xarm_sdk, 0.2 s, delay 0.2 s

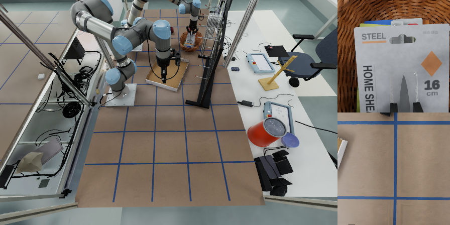R 402 -504 357, 0 0 -100, 1 -100 0, 88. L 683 358 108, -1 9 -100, 96 -26 -3, 16. Camera 433 -1113 997, -1 48 -87, 100 -1 -1
right.set_servo_cartesian([401.9, -504.4, 356.5, -179.8, -0.2, 0.5])
right.set_gripper_position(850)
left.set_servo_cartesian([682.9, 358.1, 107.9, -178.1, -4.7, 74.5])
left.set_gripper_position(153)

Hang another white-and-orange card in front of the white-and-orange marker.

left.set_servo_cartesian([683.1, 358.2, 113.1, -178.3, -4.9, 74.5])
left.set_gripper_position(0)
